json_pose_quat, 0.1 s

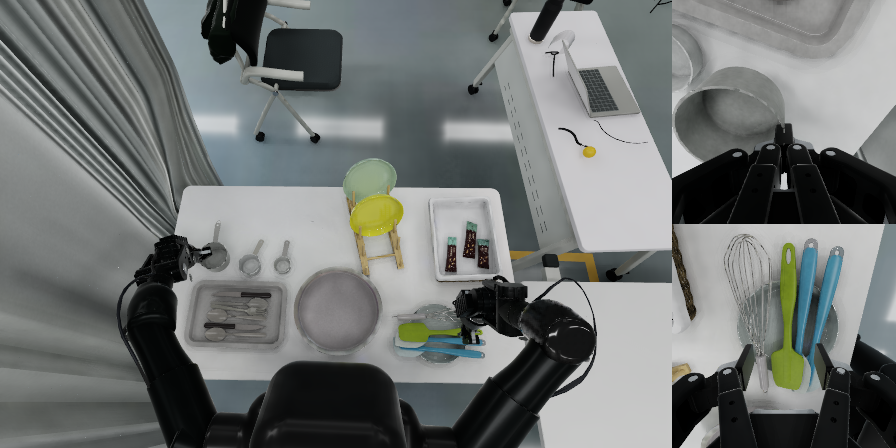R 289 -341 158, 0 0 -100, -100 -4 0, 60. L 465 440 115, 26 3 -96, -34 94 -6, 3. Camera 75 -9 1268, 41 2 -91, 4 -100 -1
{"right": {"position": [0.289, -0.341, 0.158], "rotation": [0.001, 0.722, -0.692, 0.000], "gripper": 0.060}, "left": {"position": [0.465, 0.440, 0.115], "rotation": [0.133, -0.173, 0.976, -0.007], "gripper": 0.003}}

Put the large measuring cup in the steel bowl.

{"right": {"position": [0.290, -0.341, 0.157]}, "left": {"position": [0.457, 0.424, 0.125], "rotation": [0.134, -0.173, 0.976, -0.002], "gripper": 0.000}}
